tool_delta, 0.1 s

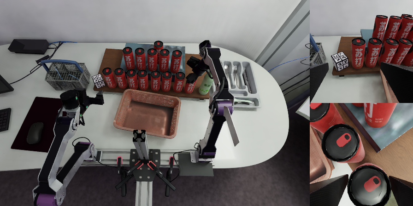R 212 762 568, -19 97 17, 67 0 75, 66. L -309 691 438, 11 43 90, 99 0 -12, 88. Camera 940, 0 88 47, 100 0 0

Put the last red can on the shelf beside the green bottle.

R502499484501500500502 L500500500500500500501
